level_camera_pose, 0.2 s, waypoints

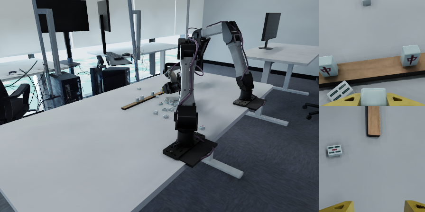R 176 330 1470, -56 75 -35, -75 -27 61, 38. L 37 426 1257, -65 43 62, 71 5 70, 16. Camera 476, 0 39 92, 100 0 0
R544582618444575465425473561038 L509606564435543562571505570016

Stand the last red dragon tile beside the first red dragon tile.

R544582618444575465425473561039 L507606566432539562568501574009
